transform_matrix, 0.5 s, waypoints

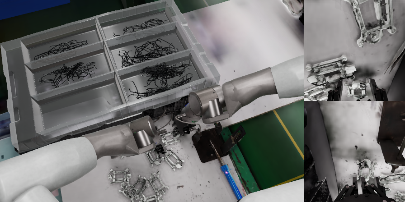R 393 -30 66, 17 21 -96, -99 1 -17, 7. L 375 30 20, 14 -31 -94, 99 -2 15, 57. Camera 119 149 905, 42 -14 -89, -33 -94 -1
right matrix: 0.030 -0.985 0.167 0.393 -0.977 0.006 0.214 -0.030 -0.212 -0.170 -0.962 0.066; gripper: 0.007
left matrix: 0.066 0.989 0.135 0.375 0.952 -0.022 -0.306 0.030 -0.300 0.149 -0.942 0.020; gripper: 0.057

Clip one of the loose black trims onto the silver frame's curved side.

right matrix: 0.031 -0.985 0.167 0.393 -0.977 0.006 0.214 -0.030 -0.212 -0.170 -0.962 0.066; gripper: 0.008
left matrix: 0.064 0.989 0.136 0.375 0.951 -0.019 -0.307 0.038 -0.301 0.149 -0.942 0.050
